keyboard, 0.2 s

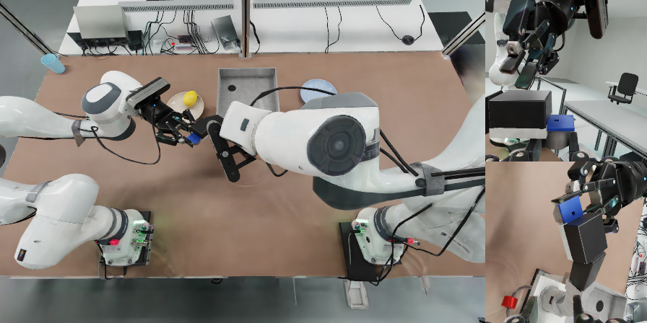R -30 480 264, -39 78 49, -35 -61 71, 32. L -147 526 263, 80 1 -60, -59 -19 -79, 25. Camera 937, -1 94 35, 100 1 0

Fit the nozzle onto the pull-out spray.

L> x25
